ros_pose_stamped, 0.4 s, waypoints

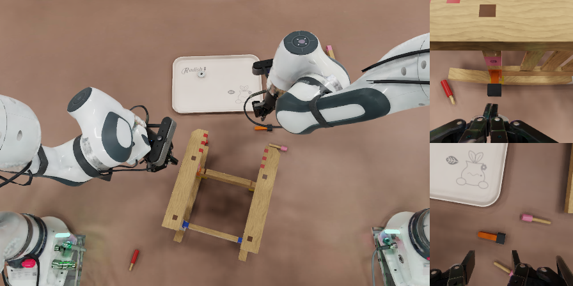R 351 -149 100, -2 3 -100, 20 -98 -4, 49. L 212 150 96, -13 -45 -88, -96 28 0, 0. Camera -82 7 1034, 35 2 -94, -1 -100 -2
right_pose: {position: {x: 0.3506, y: -0.1488, z: 0.1000}, orientation: {x: -0.995, y: -0.102, z: 0.008, w: 0.018}}
right_gripper: {position: 0.0494}
left_pose: {position: {x: 0.2121, y: 0.1501, z: 0.0959}, orientation: {x: 0.584, y: -0.776, z: 0.144, w: 0.192}}
left_gripper: {position: 0.0000}

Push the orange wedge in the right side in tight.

right_pose: {position: {x: 0.3513, y: -0.1556, z: 0.1002}, orientation: {x: -0.935, y: -0.351, z: -0.016, w: 0.049}}
right_gripper: {position: 0.0492}
left_pose: {position: {x: 0.2121, y: 0.1501, z: 0.0960}, orientation: {x: 0.583, y: -0.776, z: 0.144, w: 0.191}}
